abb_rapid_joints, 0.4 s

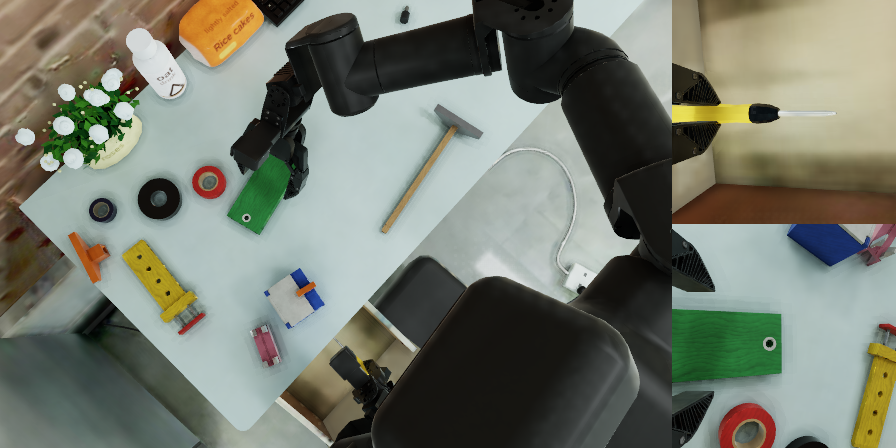R joints -64 -37 89 -79 -22 15 53, 461 -59 43, -11 49 -86, 98 21 0, 88. L joints -9 29 -99 -79 83 -11 48, 64 71 -227, 23 -9 -97, -7 -100 7, 16. Camera 199 22 998, 11 -12 -99, -73 -69 0
T_ROB_R: MoveAbsJ [-64.1,-37.3,89.1,-78.7,-21.5,14.8,53.1], vmax, fine, tool0;
T_ROB_R: g_MoveTo 87.8;
T_ROB_L: MoveAbsJ [-9.5,28.5,-99.1,-79.3,82.6,-11.0,48.0], vmax, fine, tool0;
T_ROB_L: g_MoveTo 15.5;

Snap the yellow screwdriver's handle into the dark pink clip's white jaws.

T_ROB_R: g_MoveTo 88.1;
T_ROB_L: MoveAbsJ [-11.1,50.8,-102.5,-107.1,69.3,-7.0,42.5], vmax, fine, tool0;
T_ROB_L: g_MoveTo 0.0;
